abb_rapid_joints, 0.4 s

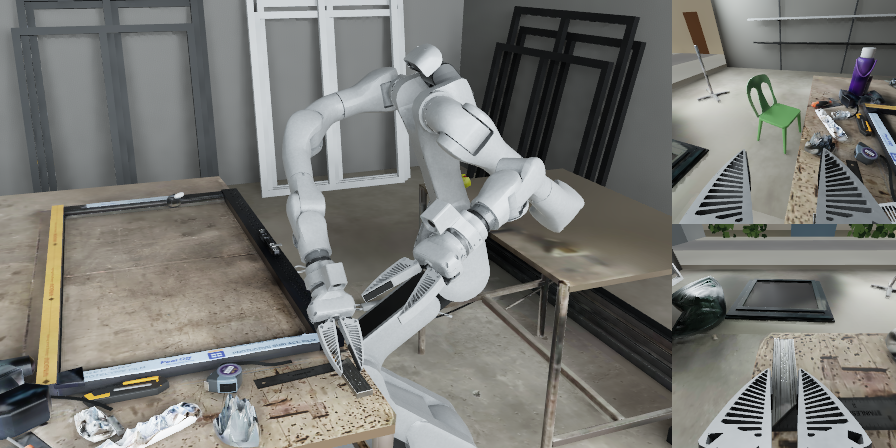R joints 7 15 -118 -71 80 -11 8, 138 446 53, -13 77 -62, 99 17 0, 34. L joints 122 -5 -88 -158 -59 60 -17, 100 584 258, 81 36 -47, 41 -91 0, 94. Base. Camera 397 1691 832, -17 -92 -34, -98 18 0
T_ROB_R: MoveAbsJ [7.4,15.4,-117.8,-71.1,79.8,-11.2,8.1], vmax, fine, tool0;
T_ROB_R: g_MoveTo 34.3;
T_ROB_L: MoveAbsJ [121.7,-5.4,-88.5,-157.6,-59.0,60.1,-16.9], vmax, fine, tool0;
T_ROB_L: g_MoveTo 93.6;
Set_base [0.0,0.0,0.0];

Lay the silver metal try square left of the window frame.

T_ROB_R: MoveAbsJ [1.0,15.7,-116.3,-66.4,73.2,-11.7,10.1], vmax, fine, tool0;
T_ROB_R: g_MoveTo 56.9;
T_ROB_L: g_MoveTo 95.0;
